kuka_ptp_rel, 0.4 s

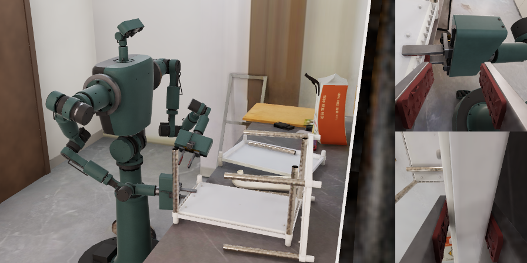R joints 72 -128 94 76 129 -30 98, 357 -114 43, 98 20 -2, -2 0 -100, 21. L joints -92 -106 141 -116 -28 89 23, 287 -37 140, -9 -80 -59, -98 -3 19, 36. Camera 942 -1676 929, -32 88 -34, 94 34 0

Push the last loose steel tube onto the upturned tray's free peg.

R: PTP_REL {A1 4.60, A2 4.48, A3 -1.54, A4 -3.08, A5 5.72, A6 1.82, A7 -1.19}
R: GRIP(0.0)
L: PTP_REL {A1 -4.55, A2 1.97, A3 -4.07, A4 -16.59, A5 0.83, A6 26.27, A7 -22.65}
L: GRIP(36.0)
